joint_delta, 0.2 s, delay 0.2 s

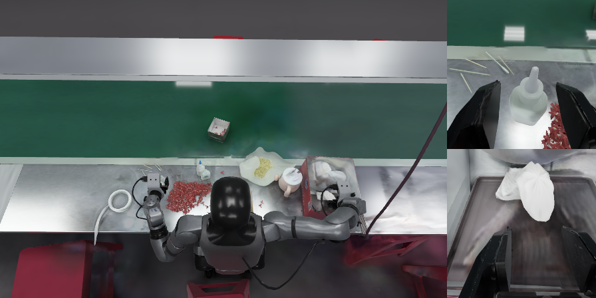R joints -54 -121 94 10 88 22 40, 144 -428 107, 34 1 -94, 2 -100 0, 44. L joints 10 30 49 -44 -29 68 -25, 240 301 99, 88 1 -48, 2 -100 2, 47. Camera -183 35 1167, 47 0 -88, 2 -100 1

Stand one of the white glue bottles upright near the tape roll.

R499500499501500500500501 L495500497500504500500499
